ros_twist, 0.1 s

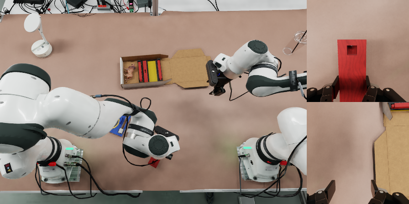R 319 -284 138, -2 25 -97, 100 7 -1, 70. L -11 -2 57, 0 -2 -100, -47 -88 2, 49. Camera -91 14 1037, 34 1 -94, 0 -100 -1

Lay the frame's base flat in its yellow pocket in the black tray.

right_twist: {linear: {x: 0.000, y: 0.000, z: 0.000}, angular: {x: 0.00, y: 0.00, z: 0.00}}
right_gripper: {position: 0.070}
left_twist: {linear: {x: 0.126, y: 0.007, z: 0.018}, angular: {x: 0.00, y: -0.02, z: 0.12}}
left_gripper: {position: 0.008}
